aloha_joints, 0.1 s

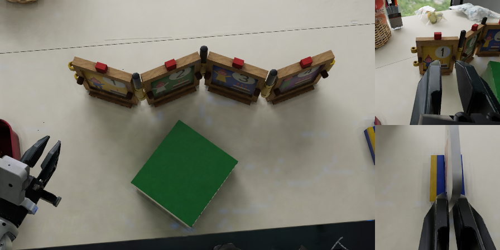R joints 3 -58 -27 13 29 38 45, 255 -381 63, 74 11 -66, 15 -99 0, 4. L joints 12 50 39 -35 -60 36 -23, 281 215 199, 87 -45 -19, -46 -89 1, 16. Camera 85 14 946, 28 -2 -96, -6 -100 0
[0.210, 0.880, 0.673, -0.608, -1.045, 0.634, -0.398, 0.20, 0.049, -1.019, -0.474, 0.220, 0.499, 0.662, 0.783, 0.05]

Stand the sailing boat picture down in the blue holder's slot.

[0.210, 0.880, 0.673, -0.608, -1.045, 0.634, -0.398, 0.20, 0.053, -1.020, -0.471, 0.211, 0.496, 0.671, 0.778, 0.28]
